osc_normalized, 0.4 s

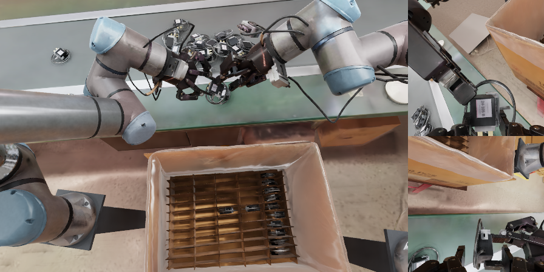R 413 65 220, -12 69 -71, -17 69 70, 52. L 414 109 197, 13 -70 -71, -81 33 -48, 39. Camera 50 52 737, 35 10 -93, 12 -99 -6

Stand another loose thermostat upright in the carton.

[0.000, 0.000, -0.006, -0.002, -0.003, -0.001, 0.72, 0.001, -0.001, 0.002, 0.000, 0.000, 0.000, 1.00]
